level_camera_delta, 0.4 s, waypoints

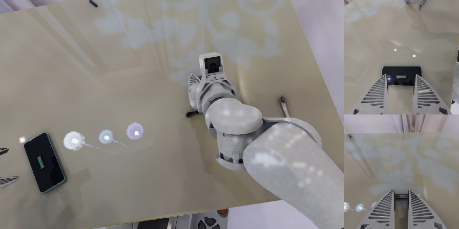R 28 557 286, -11 73 67, 99 1 15, 35. L -454 471 26, 38 88 30, 53 6 -84, 71. Camera 580, -10 95 29, 99 10 0

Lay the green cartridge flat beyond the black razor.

R498500500500500501523 L500500500500501500501
